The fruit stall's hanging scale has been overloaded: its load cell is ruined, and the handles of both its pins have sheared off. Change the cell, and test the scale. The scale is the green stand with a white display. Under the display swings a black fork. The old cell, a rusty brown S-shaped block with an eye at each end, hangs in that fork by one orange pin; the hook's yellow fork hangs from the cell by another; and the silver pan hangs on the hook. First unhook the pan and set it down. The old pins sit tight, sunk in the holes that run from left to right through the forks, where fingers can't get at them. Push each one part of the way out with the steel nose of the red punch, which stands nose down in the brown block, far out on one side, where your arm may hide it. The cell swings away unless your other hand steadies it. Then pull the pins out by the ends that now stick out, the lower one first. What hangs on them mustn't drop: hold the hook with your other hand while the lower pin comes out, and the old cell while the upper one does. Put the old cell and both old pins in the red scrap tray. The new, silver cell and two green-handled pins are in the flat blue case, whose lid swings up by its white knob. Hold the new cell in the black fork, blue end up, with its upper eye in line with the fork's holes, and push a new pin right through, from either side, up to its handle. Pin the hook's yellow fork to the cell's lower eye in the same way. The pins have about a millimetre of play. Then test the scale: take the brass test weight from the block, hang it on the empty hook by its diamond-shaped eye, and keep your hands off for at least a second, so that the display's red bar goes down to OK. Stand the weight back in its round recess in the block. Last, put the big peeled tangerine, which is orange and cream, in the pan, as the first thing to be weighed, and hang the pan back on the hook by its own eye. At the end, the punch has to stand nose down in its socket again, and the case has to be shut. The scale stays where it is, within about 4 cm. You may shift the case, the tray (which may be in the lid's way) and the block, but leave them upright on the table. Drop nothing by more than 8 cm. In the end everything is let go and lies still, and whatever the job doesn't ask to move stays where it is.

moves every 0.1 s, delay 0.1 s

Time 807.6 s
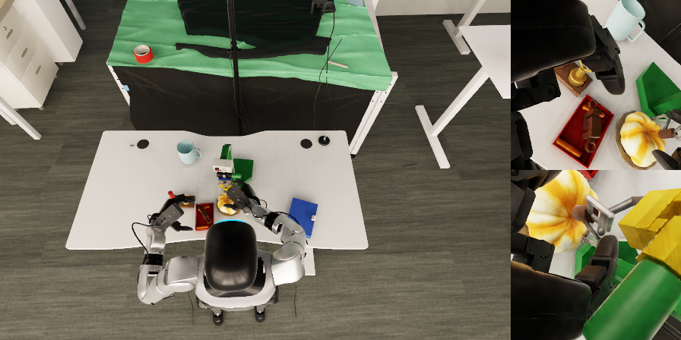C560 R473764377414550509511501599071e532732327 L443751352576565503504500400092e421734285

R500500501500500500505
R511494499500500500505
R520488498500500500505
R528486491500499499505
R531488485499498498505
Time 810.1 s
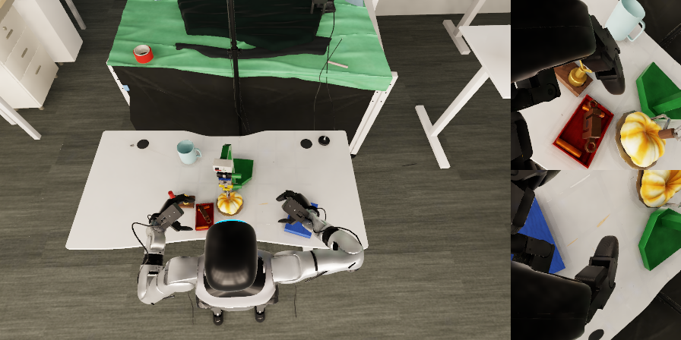C560 R524751356422563497497501600072e567705304 L443751352576565503504500400092e421734285

R514499498
R510500499
R508500500
R506501501
R506501501
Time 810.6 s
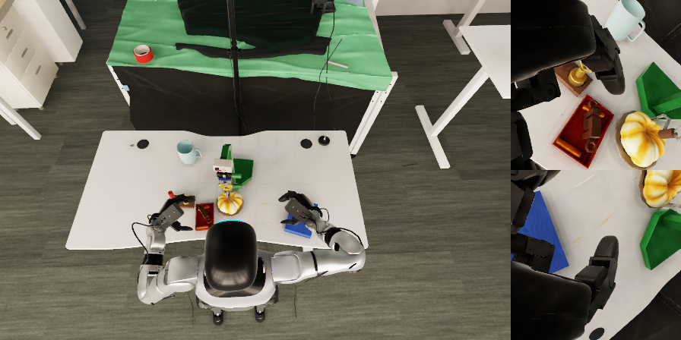C560 R526751355423563496496501600072e568703303 L443751352576565503504500400092e421734285

R506501501
R506501501
R505501500
R504501500
R502500500
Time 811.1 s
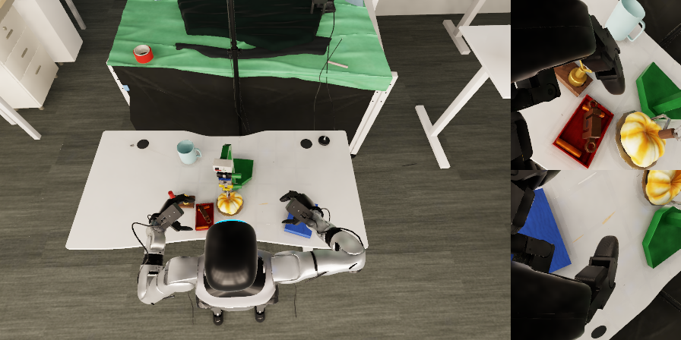C560 R527751355423564497497501600072e568703303 L443751352576565503504500400092e421734285

hold
hold
hold
hold
hold
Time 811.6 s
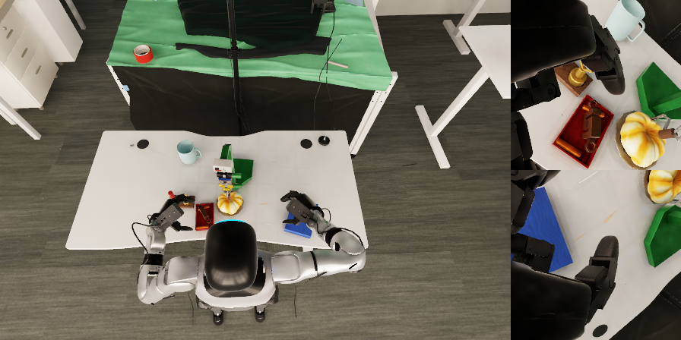C560 R527751355424565497497501600072e568703302 L443751352576565503504500400092e421734285

hold
hold
hold
hold
hold
